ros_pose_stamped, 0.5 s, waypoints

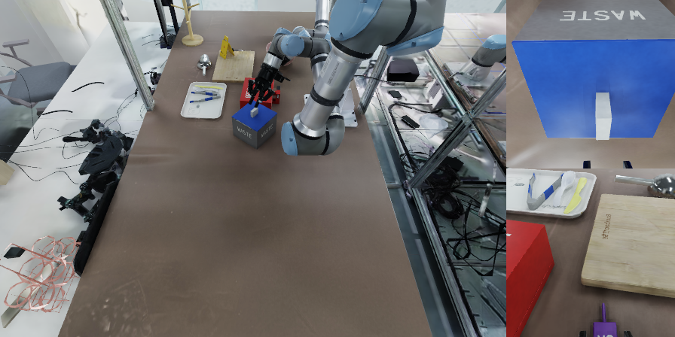R 350 -275 40, 70 9 -71, 12 -99 0, 37. L 406 184 205, 41 53 -74, -79 61 0, 29. Camera 377 1125 1005, 2 -58 -81, -100 -3 0
right_pose: {position: {x: 0.3503, y: -0.2754, z: 0.0400}, orientation: {x: -0.923, y: -0.057, z: -0.381, w: 0.024}}
right_gripper: {position: 0.0368}
left_pose: {position: {x: 0.4058, y: 0.1842, z: 0.2052}, orientation: {x: -0.413, y: 0.837, z: 0.159, w: 0.322}}
left_gripper: {position: 0.0295}

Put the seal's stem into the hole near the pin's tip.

right_pose: {position: {x: 0.3603, y: -0.2766, z: 0.0161}, orientation: {x: -0.923, y: -0.053, z: -0.381, w: 0.022}}
left_pose: {position: {x: 0.4058, y: 0.1839, z: 0.2053}, orientation: {x: -0.412, y: 0.837, z: 0.159, w: 0.323}}
left_gripper: {position: 0.0299}
